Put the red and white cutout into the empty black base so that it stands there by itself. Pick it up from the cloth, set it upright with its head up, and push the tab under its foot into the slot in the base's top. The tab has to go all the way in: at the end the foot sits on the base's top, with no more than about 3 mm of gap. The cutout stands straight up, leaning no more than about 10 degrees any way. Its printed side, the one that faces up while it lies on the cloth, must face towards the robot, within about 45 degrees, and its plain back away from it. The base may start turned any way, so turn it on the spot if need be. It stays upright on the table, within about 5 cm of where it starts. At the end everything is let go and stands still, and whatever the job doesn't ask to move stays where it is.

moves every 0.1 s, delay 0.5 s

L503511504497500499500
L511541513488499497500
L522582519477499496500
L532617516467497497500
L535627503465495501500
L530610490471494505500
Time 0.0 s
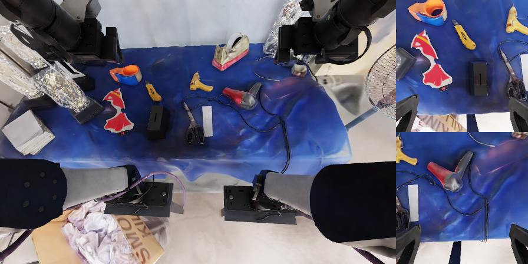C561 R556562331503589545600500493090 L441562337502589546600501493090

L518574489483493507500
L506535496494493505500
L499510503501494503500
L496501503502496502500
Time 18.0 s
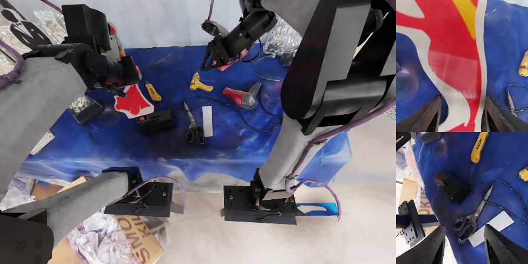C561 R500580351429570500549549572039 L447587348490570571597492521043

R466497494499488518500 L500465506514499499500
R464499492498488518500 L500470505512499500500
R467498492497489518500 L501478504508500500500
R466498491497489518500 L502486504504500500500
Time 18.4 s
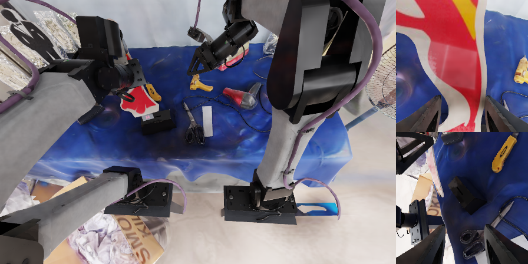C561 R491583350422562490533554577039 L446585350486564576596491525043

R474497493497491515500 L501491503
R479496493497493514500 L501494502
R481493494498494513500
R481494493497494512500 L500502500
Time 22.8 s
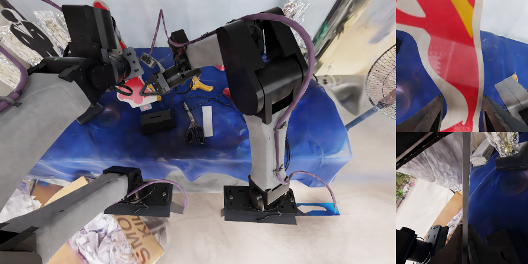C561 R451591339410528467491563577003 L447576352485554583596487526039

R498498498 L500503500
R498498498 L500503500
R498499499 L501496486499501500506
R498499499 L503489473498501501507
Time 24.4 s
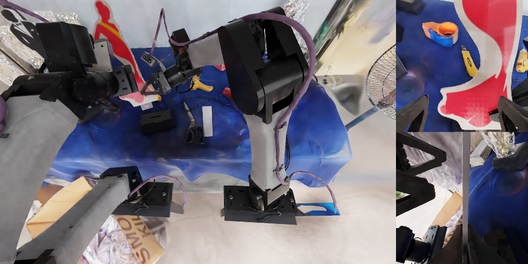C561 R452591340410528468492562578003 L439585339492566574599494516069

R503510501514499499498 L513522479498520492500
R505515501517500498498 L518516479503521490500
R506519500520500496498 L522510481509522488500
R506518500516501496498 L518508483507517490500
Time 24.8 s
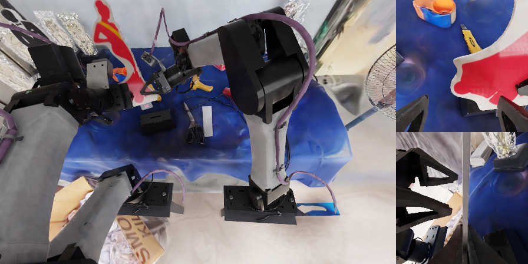C561 R452591340410528468491561578003 L438593334503572569600493503069

R507519500518501496498 L521502485512516490500
R507519501520501497498 L522495488516516490500
R506516501517501497498 L517496490514511490500
R505515502512502497498 L517494492513510491500
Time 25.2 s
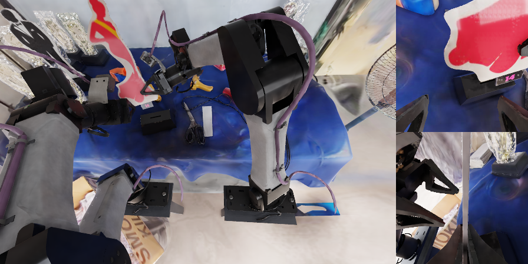C561 R452593340410530470487548587003 L437601326517571568598486490069

R504513502508502497498 L517490495514509492500
R504515500505502497498 L513491495513507492500
R504515500503502496498 L513491495512506492500
R503515500502503496498 L513492496509505493500
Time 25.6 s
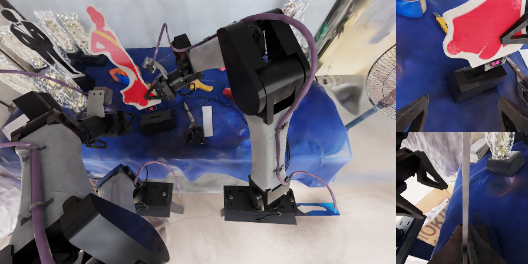C561 R453598339410536473486535593003 L438602322527561574596482480069

R503513500501503496498 L513490496512504493500
R504513499500503496498 L511489495514503492500
R504512499499503496498 L510488494516503492500
R504511499499503496498 L511489496512503493500
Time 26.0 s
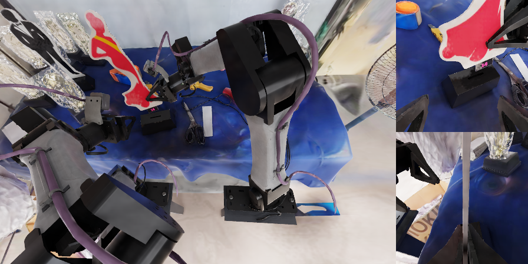C561 R453600340410537475485529595003 L439601321532552579595482473069

R504511499499503495498 L512491498508504493500
R503508499498502496498 L512493499505504493500
R502504500499502497498 L510494499503503493500
R501502499 L509495499502502493500
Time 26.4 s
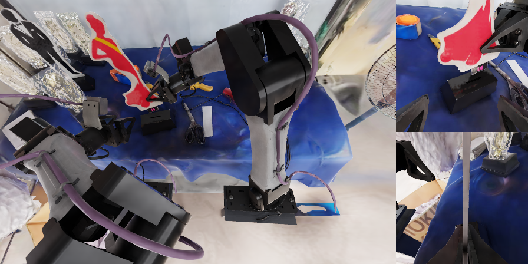C561 R453601340410537476486526595003 L439599320532542585595484472069

R501501498 L508496499501502492500
R501499499 L506497499501501494500
R500497499 L504498500501501495500
R500497499 L502498500
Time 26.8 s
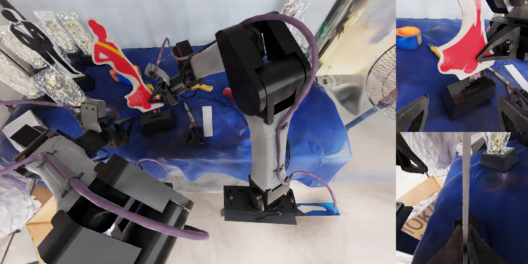C561 R454603340411539478488527596003 L440598320534537586594486469069

R500497499
R500497499
R500498499
hold
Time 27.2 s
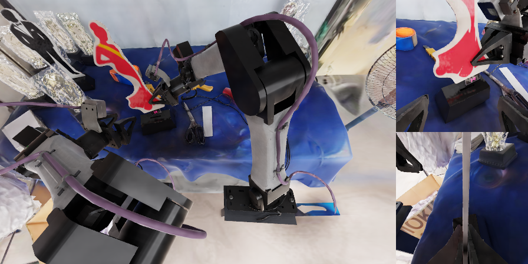C561 R454604340411540478489528595003 L442597319537534586593481467069

hold
hold
hold
R498503499500497502498
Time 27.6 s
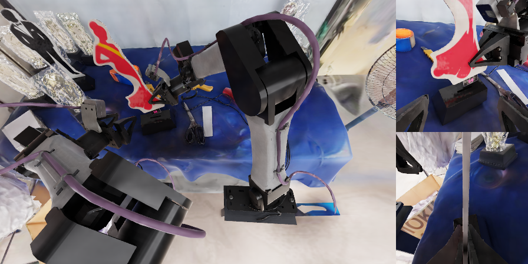C561 R454603340411540478489528595003 L443597319538533586592480467069

R496505498501495503498
R496505498501495503498
R496507499501496503498
R496509500500496503498
R496511500500497503498
R496512500499497502498
R496512501499497502498
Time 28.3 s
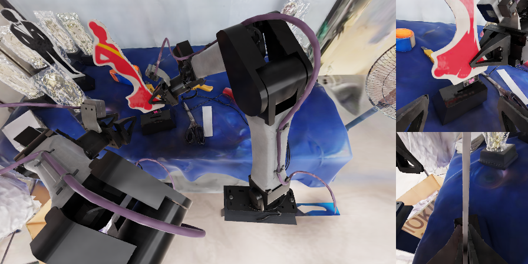C561 R455603339411540478488527596003 L442597319538533586592480467069

R496512500499497502498
R496511500499497502498
R496509500499498502498
R496509500499498502498
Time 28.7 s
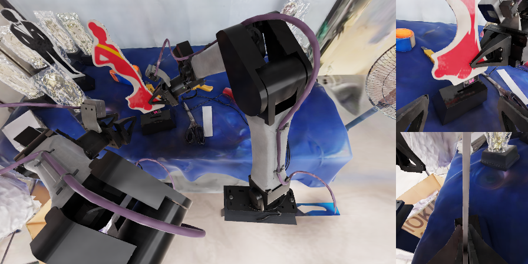C561 R454603339411540477487526596003 L442597319538533586592480467069

R497507500
R497504500
R498499500
R498497501
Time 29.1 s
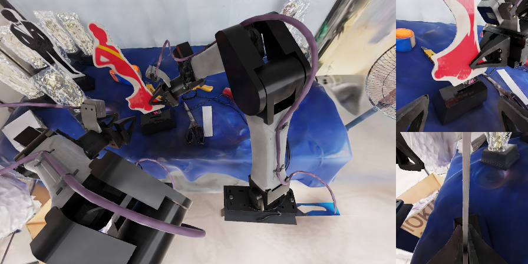C561 R454605339411540477487527596003 L442597319538533586592480467069

R499498501
R499498501
hold
hold
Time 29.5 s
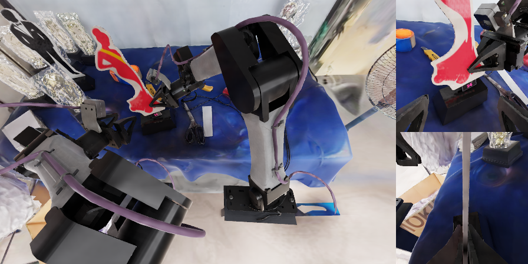C561 R454607339411539475485528595003 L442597319538533586592480467069

hold
R500501501
R500503502
R500504502
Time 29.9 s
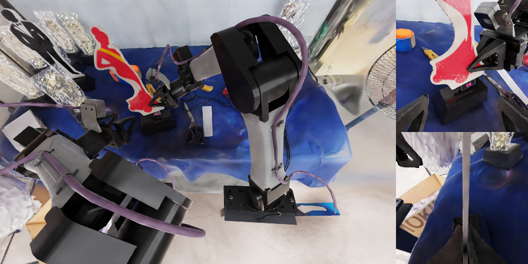C561 R453606339411538475485527595003 L442597319538533586592480467069

R501505501
R501506501
R501506501
R501507500
R501508500
R501508500
R502509499
R502509499
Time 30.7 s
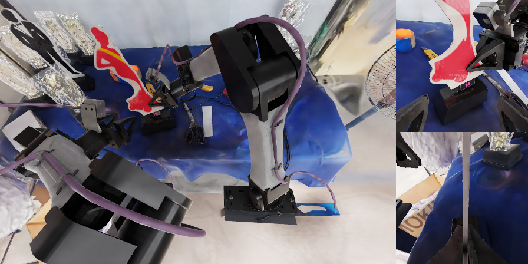C561 R453607340411538475485526595003 L442597319538533586592480467069

R502509498
R502508498
R503508498
R503508497
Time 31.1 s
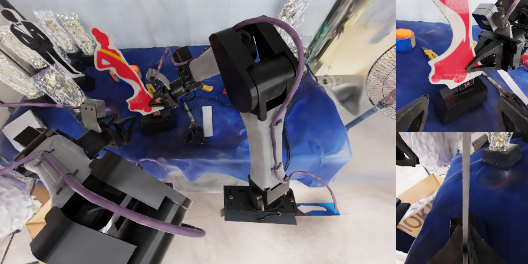C561 R453608340411538475485526595003 L442597319538533586592480467069

R503508497
R503508497
R503508497
R503507498
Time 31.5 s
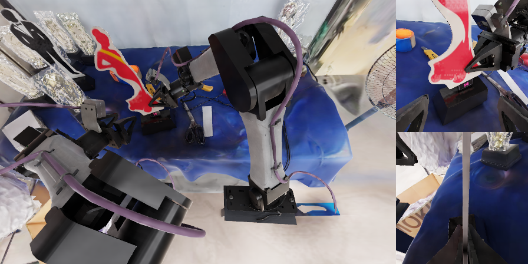C561 R453608340411538476485525596003 L442597319538533586592481467069

R503507498498500498498
R503507499498501498498
R503507499498501497498
R503507499497501497498
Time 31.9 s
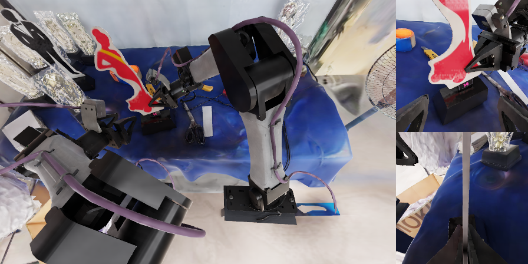C561 R453608340410537475484525596003 L442597319538533586592481467069

R502507499497501497498
R502506499498501497498
R502506499498501497498
R502506499498501497498
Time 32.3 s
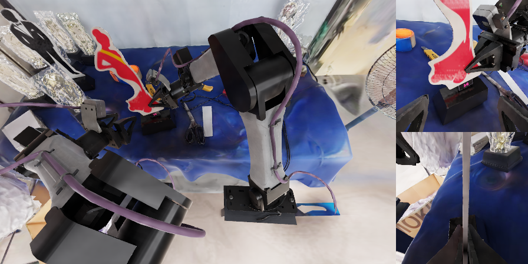C561 R453608340410536475483524596003 L442597319538533586592481467069

R502506499498501498498
R502506499498501498498
R501506499498501498498
R501506499498501498498
R501506499
R502505499
R501505499
R501505499
R501505499
R501505500
R501505499
R501505499
R501505500
R501505500
R501504500
R501504499
R501503499
R501502498
R502501498
R502500498
R502500497
R502499497
R502499497
R502499497
R502499497
R499494499
R499493500
R499493500
R499493500
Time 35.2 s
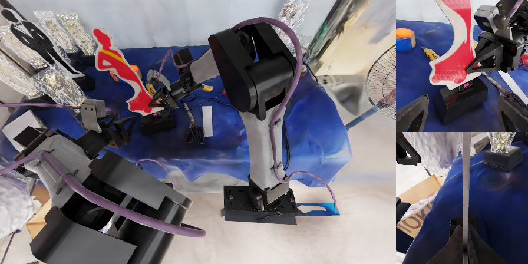C561 R454610339411537475484526595003 L442597319538533586592481467069

R499493500
R499493500
R499494501
R498493501502499502498
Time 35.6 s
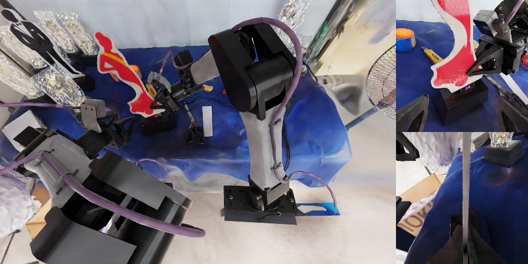C561 R454610339411537475484527595003 L442597319538533586592481467069

R498493501502499502498
R498494501503499502498
R498495501502499502498
R498497501502499502498
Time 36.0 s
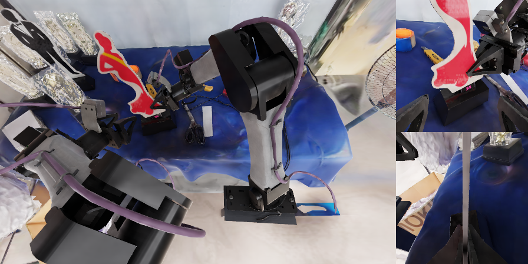C561 R454610339411539475486528595003 L442597319538533586592481467069

R498498501502499502498
R498499501502499502498
R496500502503499502498
R495500503504498503498
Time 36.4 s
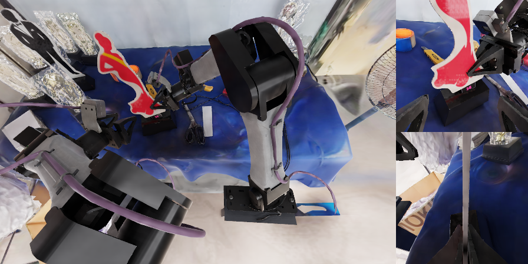C561 R454610339411539475486528595003 L442597319538533586592481467069

R494501502506498503498
R493501500507498504498
R493501499509497506498
R494501499510497507498
R496502499511497509498
R497502499512497511498
R499504499512498513498
R501506499512498514498
R500502501511498515498
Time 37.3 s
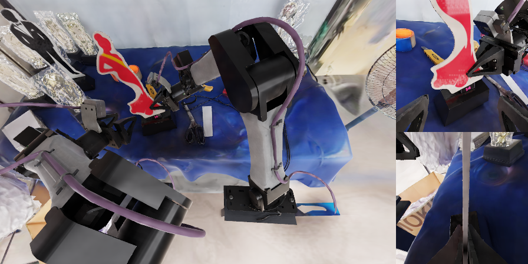C561 R454610338411537476484525596003 L442597319538533586592481467069

R500500503511498515498
R499500504509498512498
R500502504508497511498
R500504504508498510498
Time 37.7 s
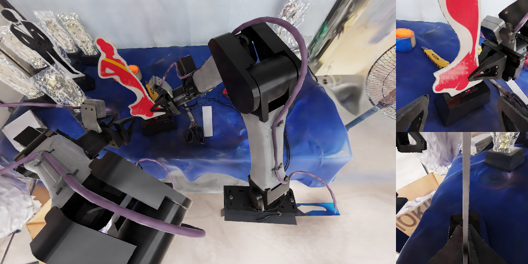C561 R455612336408532478482515597003 L442597319538533586592481467069

R500504504507498509498
R500503504506499507498
R499502505504499505498
R500502505504499504498
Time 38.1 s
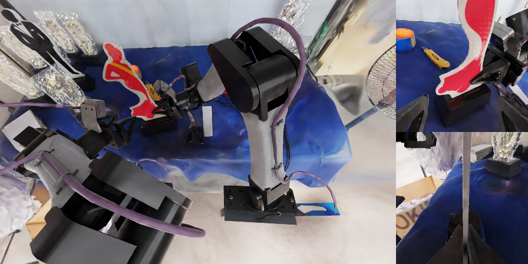C561 R455613335406526479480508598003 L442597319538533586592481467069

R499502505503499503498
R499502505503499503498
R499502504503499503498
R499501505503500502498
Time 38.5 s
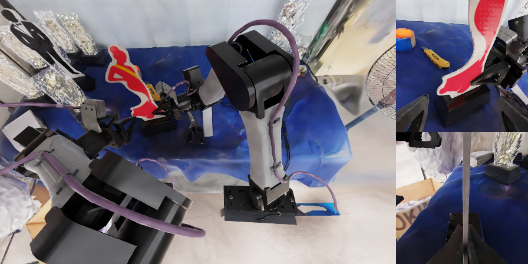C561 R455613335405522479479504598003 L442597319538533586592481467069

R499501505
R499501505
R499502504
R499501504
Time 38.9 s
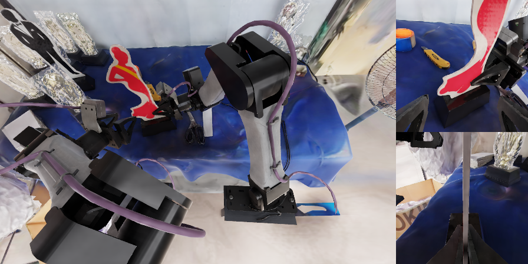C561 R456613335405520478478502597003 L442597319538533586592481467069

R499501504
R499501503
R499501503
R499501503
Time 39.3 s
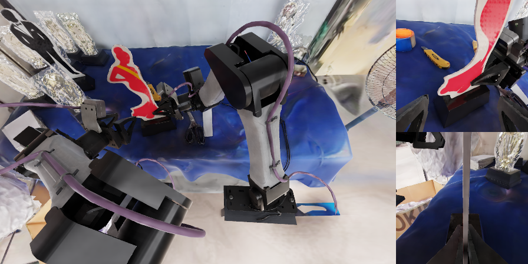C561 R456613335404519477477501597003 L442597319538533586592481467069

R499501503
R499501503
R500501503
R500501503
R500501503
R499501503
R499500503501501499530
R499499503501501499530
R514492503500500500524
R526481500499496503505
R533474499498495504500
R526469496499493506500
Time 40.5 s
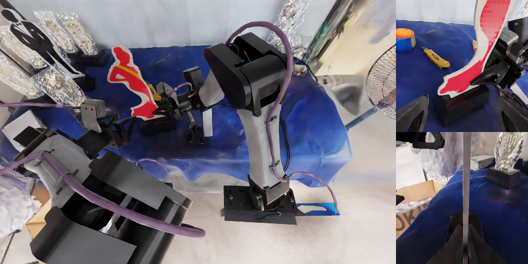C561 R455614336404520479479500598011 L442597319538533586592481467069

R520462490500491508505
R516462488500490509505
R517462487499491509500
R517461489499492510500
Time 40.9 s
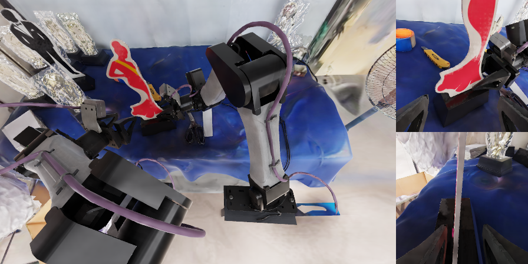C561 R461619340405527486486502599036 L442597319538533586592481467069

R514462488499492511500
R510461487499492511500
R509461488499492511500
R509460489498493512500
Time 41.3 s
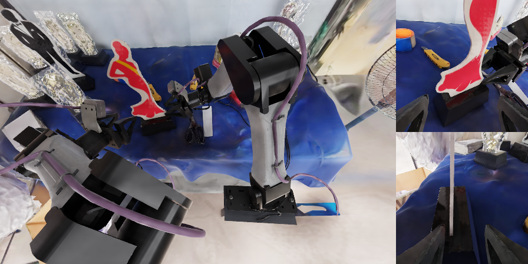C561 R467618342405529485485502599040 L442597319538533586592481467069

R509460490498494512500
R507462489497495512500
R504463488497495512500
R501462489498495513500
